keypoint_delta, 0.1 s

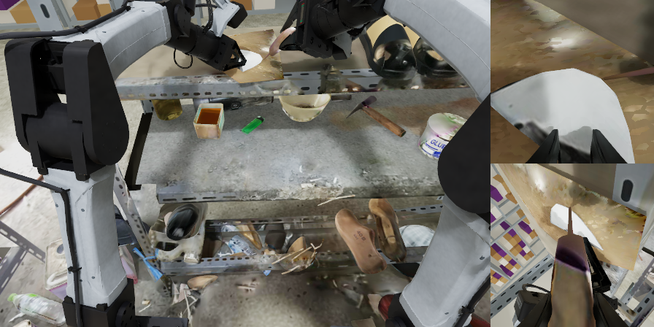R 75 241 550, -56 56 60, -12 67 -73, 28. L -26 317 623, 64 58 51, 64 -3 -77, 22. Camera 558, -2 74 68, 100 3 0

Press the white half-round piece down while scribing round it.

R497508493498527475505488515 L500524504493510493499513486
